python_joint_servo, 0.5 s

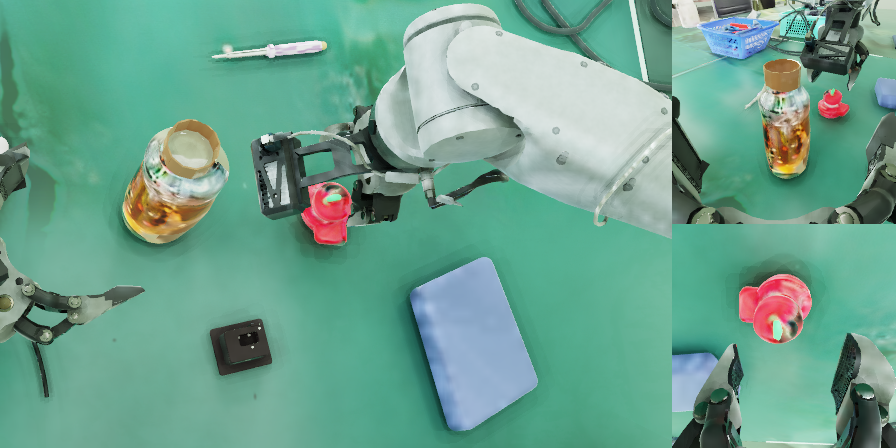R joints -14 -61 -3 -84 -31 -33 73, 408 -116 73, 0 -1 -100, 100 8 0, 71. L joints 99 -61 -77 -90 86 -38 40, 348 139 172, 58 -81 12, -81 -58 0, 121. Camera 154 201 852, 25 -35 -90, -10 -94 33
right.servo_j([-0.252, -1.067, -0.056, -1.465, -0.544, -0.584, 1.268])
right.gripper.move(0.071)
left.servo_j([1.730, -1.069, -1.344, -1.572, 1.505, -0.659, 0.691])
left.gripper.move(0.121)

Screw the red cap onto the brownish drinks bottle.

right.servo_j([-0.245, -1.086, -0.136, -1.427, -0.570, -0.560, 1.183])
right.gripper.move(0.070)
